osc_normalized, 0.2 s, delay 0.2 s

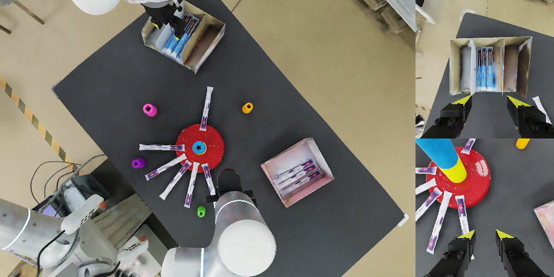R 570 -143 73, 7 11 -99, 84 -54 0, 34. L 745 349 153, 0 0 -100, 33 -94 0, 59. Camera 601 -7 845, 3 4 -100, 77 -64 0

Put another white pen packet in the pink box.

[-0.051, 0.033, -0.018, 0.015, 0.000, 0.074, 0.17, 0.000, 0.000, 0.000, 0.000, 0.000, 0.000, -0.41]
